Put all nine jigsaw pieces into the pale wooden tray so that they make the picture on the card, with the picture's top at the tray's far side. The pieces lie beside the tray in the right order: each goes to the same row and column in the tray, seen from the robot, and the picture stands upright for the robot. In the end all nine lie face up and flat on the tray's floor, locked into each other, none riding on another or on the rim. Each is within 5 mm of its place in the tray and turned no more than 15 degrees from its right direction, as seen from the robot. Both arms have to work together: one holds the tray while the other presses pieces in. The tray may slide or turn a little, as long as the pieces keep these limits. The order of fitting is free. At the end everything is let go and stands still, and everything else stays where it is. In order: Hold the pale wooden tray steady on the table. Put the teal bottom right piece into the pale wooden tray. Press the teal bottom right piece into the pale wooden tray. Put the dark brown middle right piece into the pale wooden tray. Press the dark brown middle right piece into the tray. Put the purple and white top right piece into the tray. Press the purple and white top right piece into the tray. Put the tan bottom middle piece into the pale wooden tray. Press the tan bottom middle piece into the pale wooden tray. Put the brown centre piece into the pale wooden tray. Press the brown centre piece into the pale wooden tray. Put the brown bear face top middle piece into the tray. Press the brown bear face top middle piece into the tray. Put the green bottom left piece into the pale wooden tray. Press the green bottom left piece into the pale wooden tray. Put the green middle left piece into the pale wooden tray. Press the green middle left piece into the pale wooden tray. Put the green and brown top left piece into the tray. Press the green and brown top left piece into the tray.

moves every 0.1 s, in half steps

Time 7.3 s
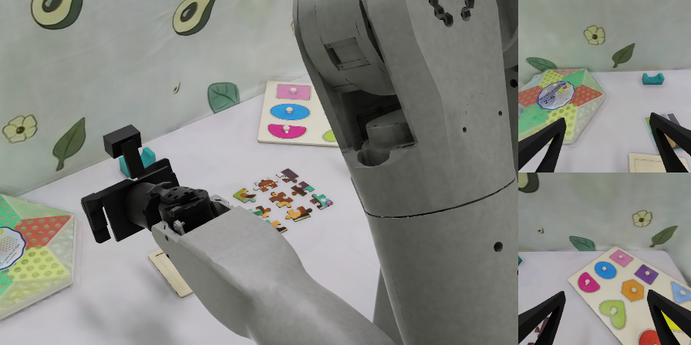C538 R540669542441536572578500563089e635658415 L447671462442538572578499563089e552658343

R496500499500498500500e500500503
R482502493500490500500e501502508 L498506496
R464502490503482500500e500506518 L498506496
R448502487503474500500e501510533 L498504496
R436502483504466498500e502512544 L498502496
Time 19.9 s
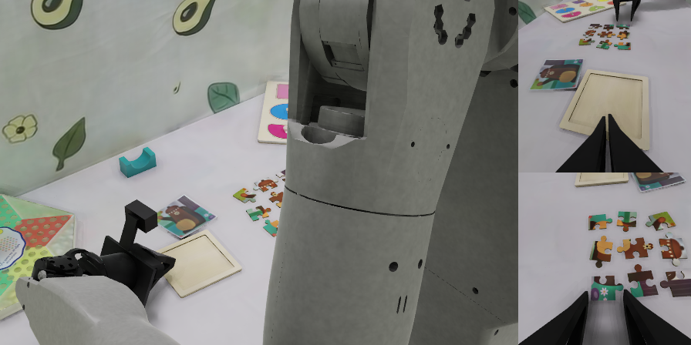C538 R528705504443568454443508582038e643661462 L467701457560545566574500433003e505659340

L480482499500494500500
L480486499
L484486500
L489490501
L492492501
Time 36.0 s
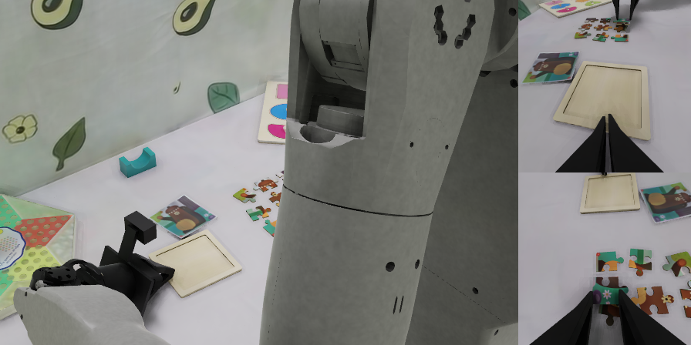C538 R515702491444568453442509581028e636664457 L467705456561545565573501431003e504659341

R440488462
R438492458
R440492460
R438492458
R437496460
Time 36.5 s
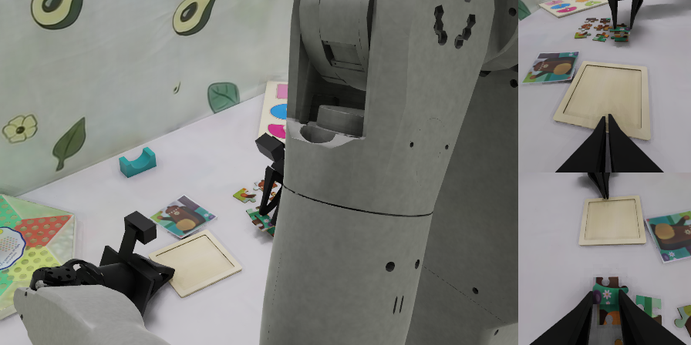C538 R502701481443568453442508581028e627666454 L467705456561545565573501431003e504659341

R441496461
R443496459
R447500466
R455500470
R464500475500502500500
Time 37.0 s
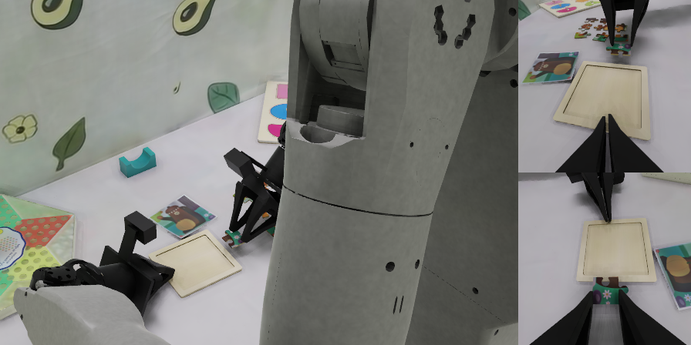C538 R491702473443567453442508581028e620667451 L467705456561545565573501431003e504659341

R470504480
R474506484
R483502489
R489500488
R492502488
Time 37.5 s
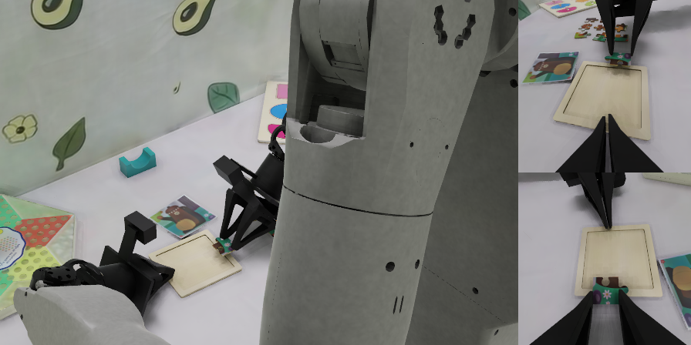C538 R487703469443568454443508582028e617668449 L467705456561545565573501431003e504659341

R493502486
R492502485
R494504485
R496506483
R497508482
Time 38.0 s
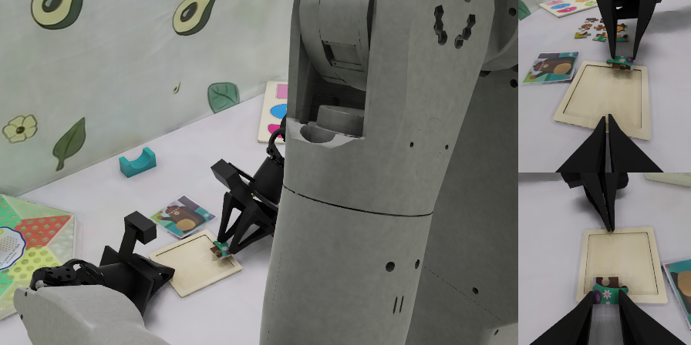C538 R487703467443568454443508582028e616668448 L467705456561545565573501431003e504659341

R496504486
R495502490
R495500493
R497500495
R497500495
R497500495
R497502495
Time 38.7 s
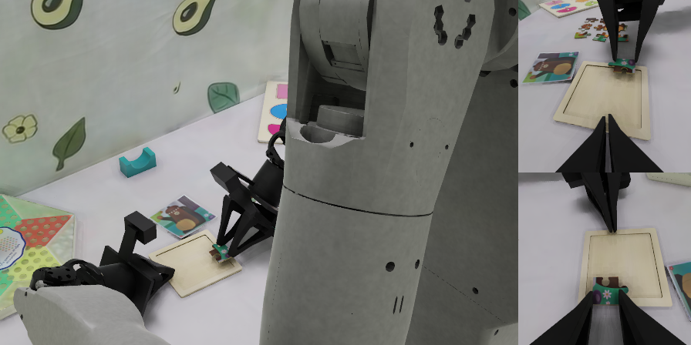C538 R486704466443568454443508582028e616668447 L467705456561545565573501431003e504659341

R498502496
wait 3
R500500497
R500502497
R500502494
R500504494
R500504494500502500500
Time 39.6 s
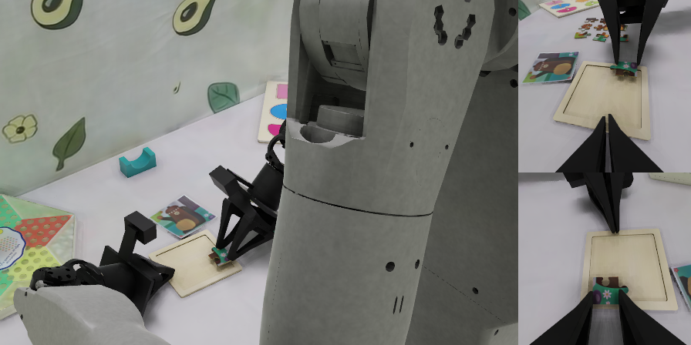C538 R486704465443568454444508582028e616668446 L467705456561545565573501431003e504659341

R500506494
R501504493
R500504494
R498504496
R500502494
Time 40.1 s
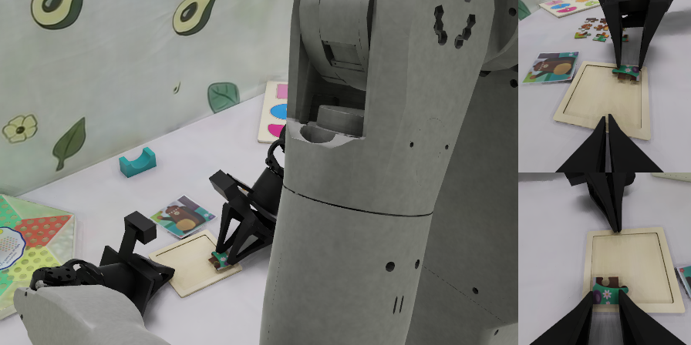C538 R486706464442568454444508583028e617667445 L467705456561545565573501431003e504659341

R500502494
hold
R498498499500500500514
R499498502500500500508
hold
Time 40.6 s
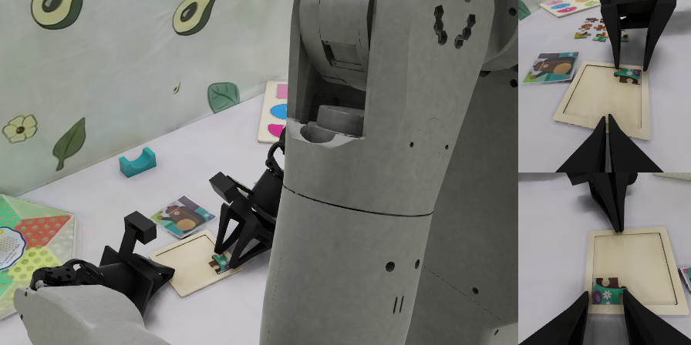C538 R486706463443568454444508583037e617667445 L467705456561545565573501431003e504659341

hold
hold
hold
R498488499
R498480499
R490484499
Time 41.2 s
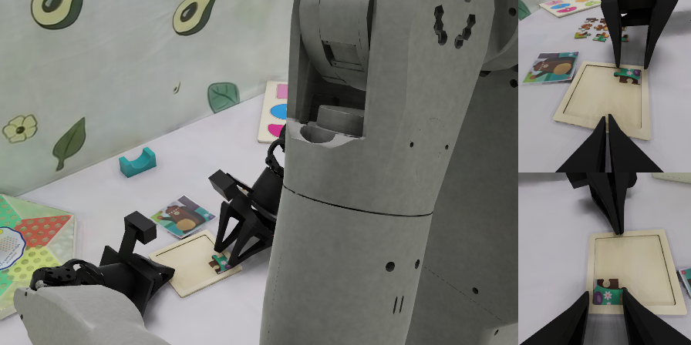C538 R486704463442568454444508583036e617667445 L467705456561545565573501431003e504659341

R483492501
R490502499500500500470
R500508497500500500470
R509520502500500500484
R510530506
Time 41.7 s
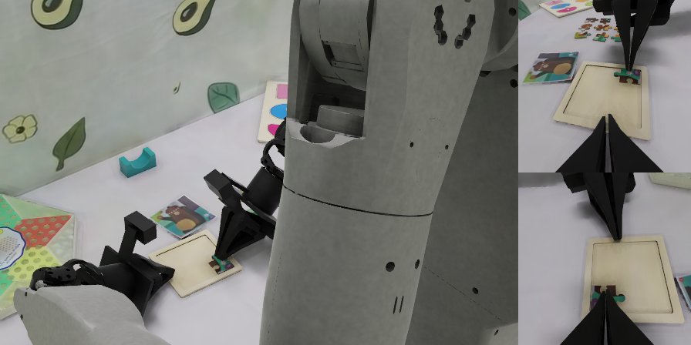C538 R484705463442567454444508582001e615668445 L467705456561545565573501431003e504659341

R513524503501500498505
R513512503
R514508502
R517508501
R514508502
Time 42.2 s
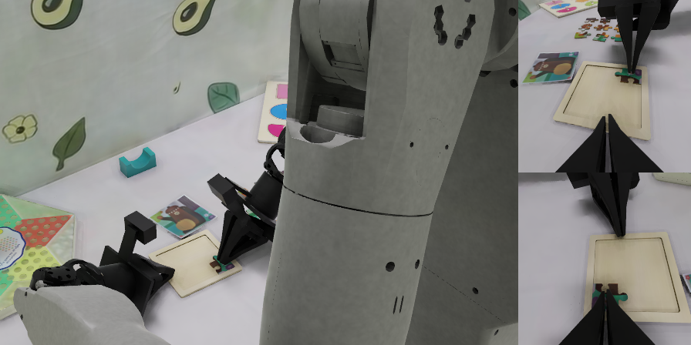C538 R485706462442567454443507582002e616667444 L467705456561545565573501431003e504659341

R512510502
R509502502
R506496502
R505486507
R504474514
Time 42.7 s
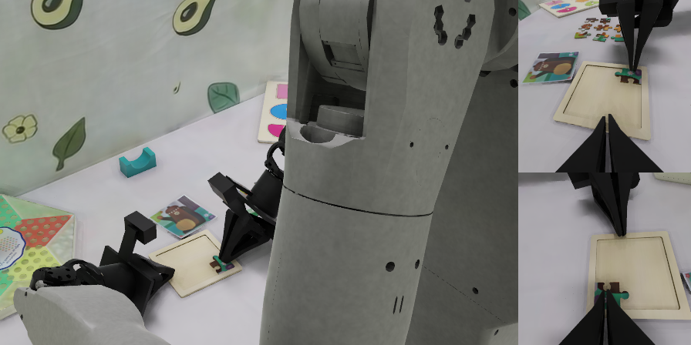C538 R486704462442567454444508582002e617667444 L467705456561545565573501431003e504659341

R502480513
R502492510
R504500508
R505502507
R505504507
R505504507
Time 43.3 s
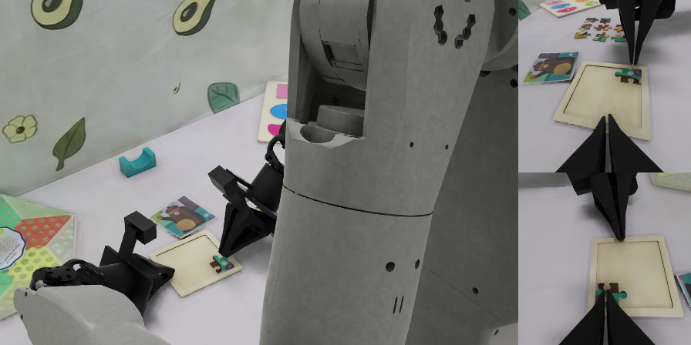C538 R486702463442567454444508582002e617667445 L467705456561545565573501431003e504659341

R505502507
R502500504
hold
hold
hold
R506496515500500500533
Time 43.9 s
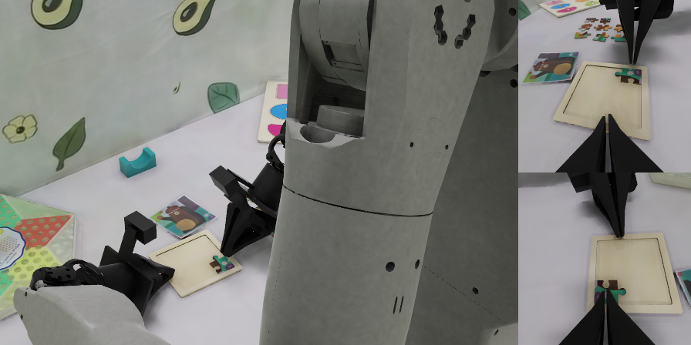C538 R487703463443568454444508582008e617667446 L467705456561545565573501431003e504659341

R511492530500500500533
R522492555500500500521
R530490567
R519494542
R523496538
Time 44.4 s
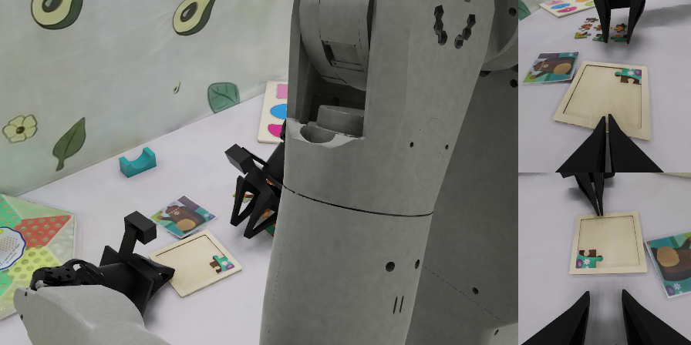C538 R492702476443569455445508583035e620667451 L467705456561545565573501431003e504659341

R528494542
R531494550
R538500566
R539500559
R536500551
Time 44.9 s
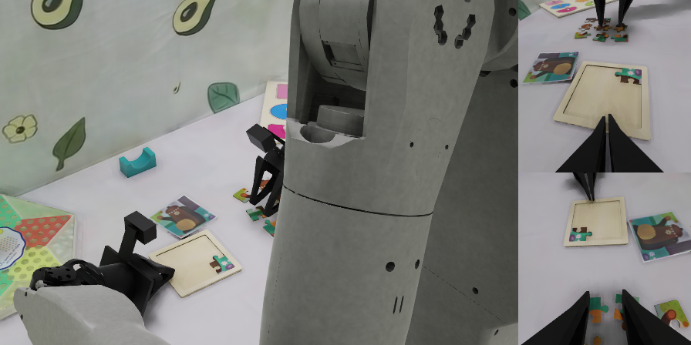C538 R500700489443568454444508582035e624666458 L467705456561545565573501431003e504659341

R536502554
R539502556
R537502555
R540504555
R540504555
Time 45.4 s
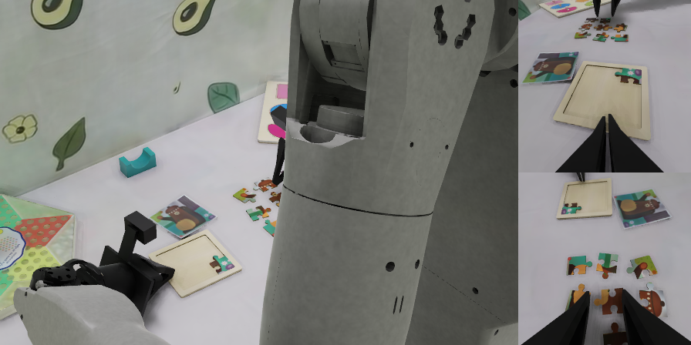C538 R509701501443568454444508582035e629665464 L467705456561545565573501431003e504659341

R537504552
R537506552
R532506546
R529506537
R522508529
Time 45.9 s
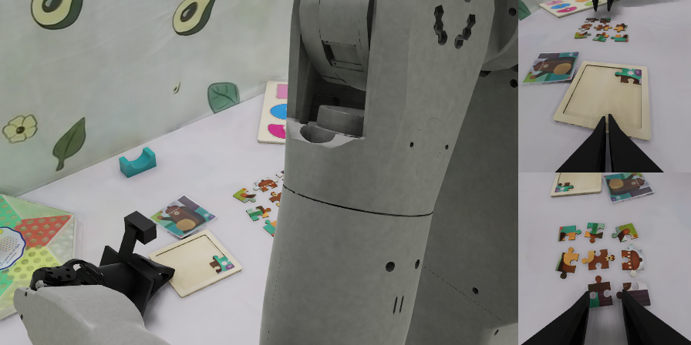C538 R518702513443568455444508582035e633663469 L467705456561545565573501431003e504659341

R517510520
R513510516
R506508500
R499506492
R496506486
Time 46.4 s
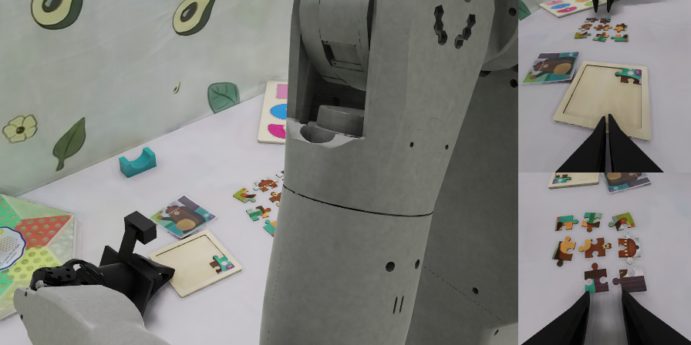C538 R521704517443569455444508582035e633662470 L467705456561545565573501431003e504659341

R496506483
R497508482
R497508479
R494510479
R494506485
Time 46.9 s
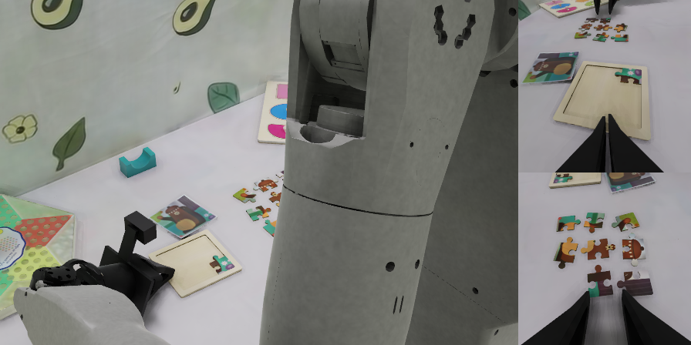C538 R520705515443568454444508582035e634662469 L467705456561545565573501431003e504659341

R496504489e507498498
R496502492
R499504492
hold
hold
hold
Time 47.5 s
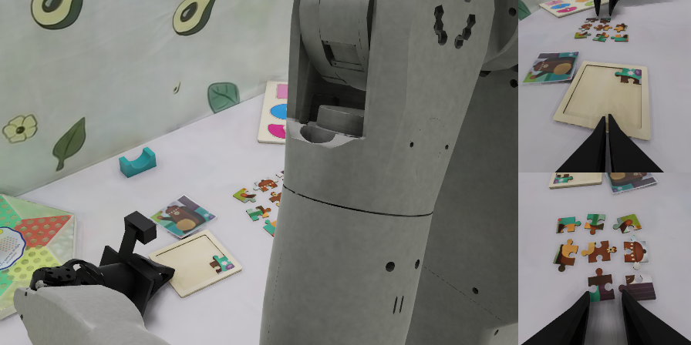C538 R520705514443568455444508582035e634662469 L467705456561545565573501431003e504659341

hold
R501504496
R502506494500500503500
R501508493
R502510491
R499510492
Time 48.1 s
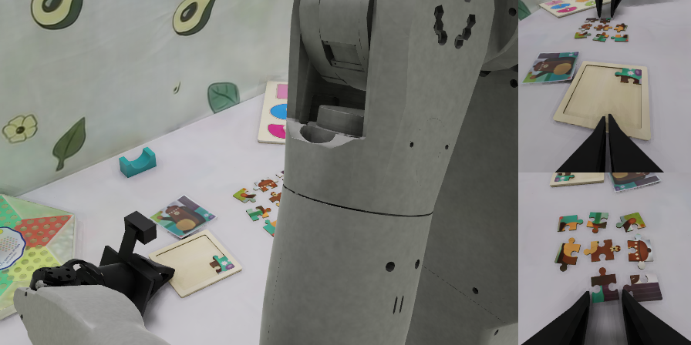C538 R520707513442568455444507583035e635662468 L467705456561545565573501431003e504659341

R498512493
R498510493
R497506495
R498504496498500499489
R497504495498500499489
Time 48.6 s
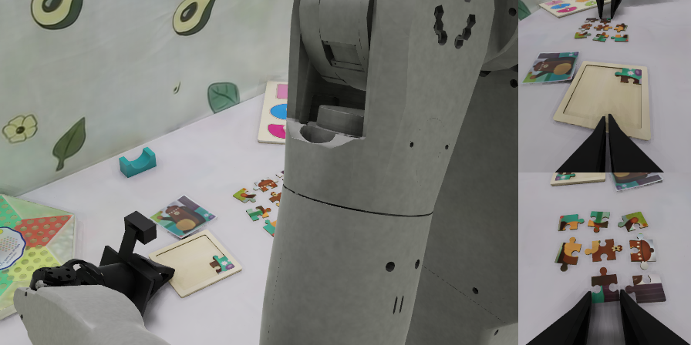C538 R520707512442567454444507582030e635662468 L467705456561545565573501431003e504659341

R497504497500500500493
R497504497
R497504497
R497504500
R497504497500502500506
R497504497
R497498500
R502494501
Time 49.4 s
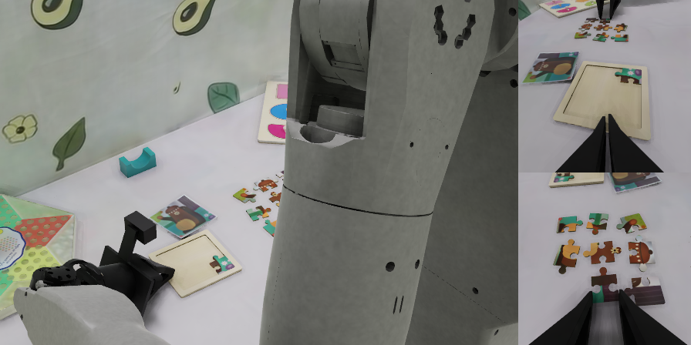C538 R520707512441567455444507583028e635663467 L467705456561545565573501431003e504659341

R502482501
R500474500
R502478501
R505488504
R505494504
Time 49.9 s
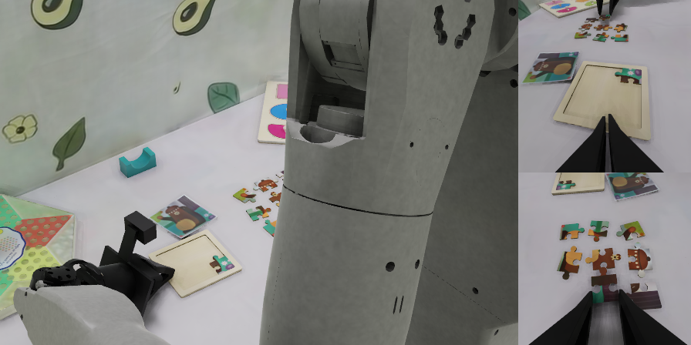C538 R519705511441567455444507583028e635663467 L467705456561545565573501431003e504659341

R505496504
R506496505
R505496504
R503498503
hold
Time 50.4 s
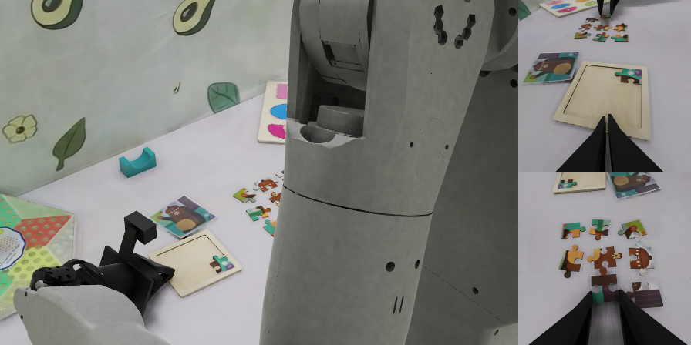C538 R519705511442567454444507583028e635662468 L467705456561545565573501431003e504659341

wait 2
R492494491
R481492479
R463490461500502500500
R449490446
R436488436499502504500
